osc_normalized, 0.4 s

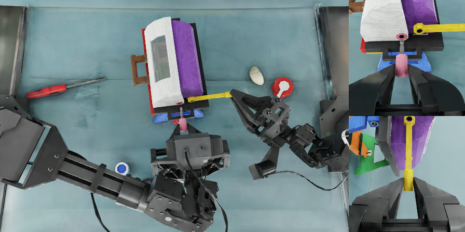R 56 -132 154, 60 80 -2, 1 1 100, 11. L -14 -18 147, 85 10 -51, 12 -99 0, 14. Camera -155 2 783, 26 0 -97, 1 -100 0

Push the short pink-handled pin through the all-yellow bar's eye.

[0.000, 0.001, -0.003, 0.000, 0.000, 0.000, 1.00, 0.000, 0.000, 0.000, 0.000, 0.000, 0.000, 1.00]
